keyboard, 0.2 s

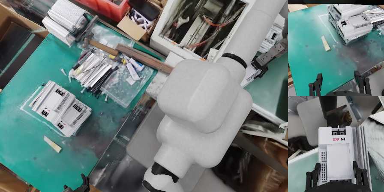R 517 1257 417, -48 80 -36, -60 -1 80, 67. L -275 1130 -86, -43 58 69, 83 -4 55, 72. Camera 1414, 0 97 23, 100 0 0

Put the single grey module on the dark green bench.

R> d14 f20 w11 x41
